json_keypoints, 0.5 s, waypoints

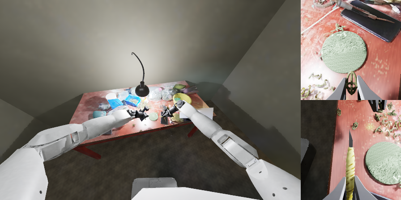R 618 -79 129, -15 73 -67, 98 20 0, 10. L 638 76 112, 36 -65 -67, -87 -48 -1, 13. Base. Camera 158 58 839, 70 -2 -72, -2 -100 1
{"right": {"points": [636.5, -165.8, 209.8, 603.7, -81.6, 129.4, 633.2, -75.5, 129.4]}, "left": {"points": [594.9, 153.9, 192.3, 623.9, 68.1, 111.8, 653.0, 84.2, 112.0]}, "base": [0.0, 0.0, 0.000]}

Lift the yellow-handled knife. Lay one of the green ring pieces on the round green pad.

{"right": {"points": [637.0, -195.9, 220.0, 610.2, -110.5, 139.4, 629.8, -106.7, 139.4]}, "left": {"points": [635.9, 105.5, 180.9, 656.4, 39.0, 82.2, 679.5, 52.3, 81.7]}, "base": [-0.1, 0.0, -0.001]}
